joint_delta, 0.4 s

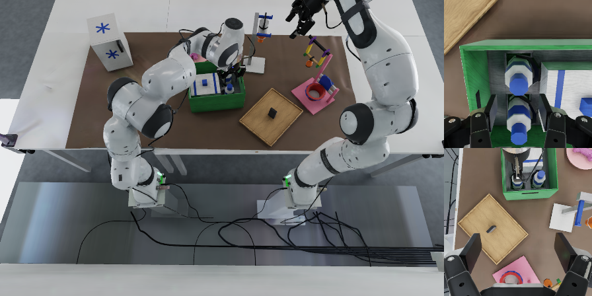R joints 38 -14 -27 -91 20 84 -78, 461 -244 481, -4 44 -90, 100 7 0, 85. L joints -89 15 44 -102 -11 113 135, 441 -26 182, 1 0 -100, -12 99 0, 53. Camera -310 20 1193, 36 -1 -93, 1 -100 1

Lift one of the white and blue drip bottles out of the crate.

R500500500500500500500501 L508522490466483549510499
